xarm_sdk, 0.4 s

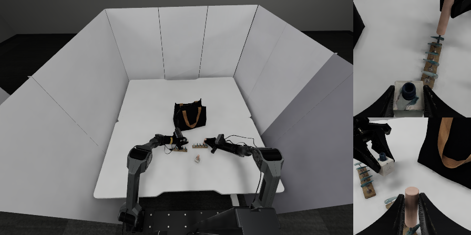R 427 -123 107, 51 81 -30, 85 -53 1, 13. L 449 20 72, 25 -81 -53, -96 -29 0, 27. Camera -56 78 963, 63 0 -78, -1 -100 -2
right.set_servo_cartesian([426.6, -123.3, 106.8, 178.9, -72.3, 59.0])
right.set_gripper_position(109)
left.set_servo_cartesian([449.3, 19.8, 72.0, -179.6, -57.9, -73.5])
left.set_gripper_position(233)

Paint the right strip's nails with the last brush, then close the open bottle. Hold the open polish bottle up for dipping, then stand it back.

right.set_servo_cartesian([440.9, -122.1, 104.7, 180.5, -71.2, 58.0])
right.set_gripper_position(0)
left.set_servo_cartesian([449.3, 19.8, 71.9, -179.6, -57.9, -73.6])
left.set_gripper_position(0)
